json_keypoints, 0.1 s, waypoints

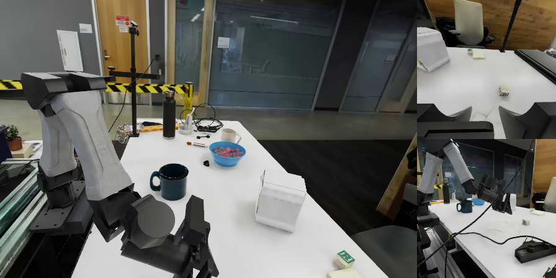R 387 -296 63, 90 -18 -39, -15 -98 12, 62. Camera 294 -530 484, 20 90 -40, 98 -18 9
{"arm": {"points": [278.3, -274.4, 109.4, 392.6, -255.8, 57.7, 380.6, -336.4, 67.4]}}

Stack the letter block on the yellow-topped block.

{"arm": {"points": [272.2, -318.3, 102.4, 393.2, -297.3, 70.3, 380.0, -378.4, 72.9]}}
